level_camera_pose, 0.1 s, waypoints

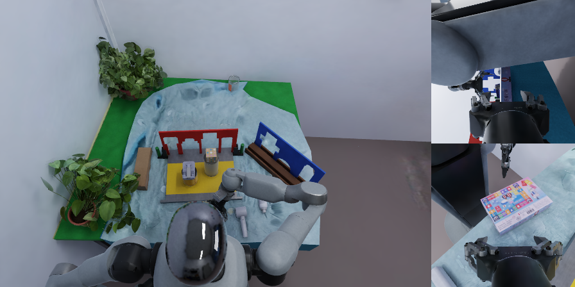R -15 1329 401, -35 86 -36, -73 -1 69, 101. L -189 1377 198, 77 0 64, 0 100 0, 68. Camera 1397, 1 84 55, 100 -1 0
R496832350465586464427499569101 L453844299577500564500600500068

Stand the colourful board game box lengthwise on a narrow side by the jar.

R502832357465587465428500570102 L457845305582500557500600500068
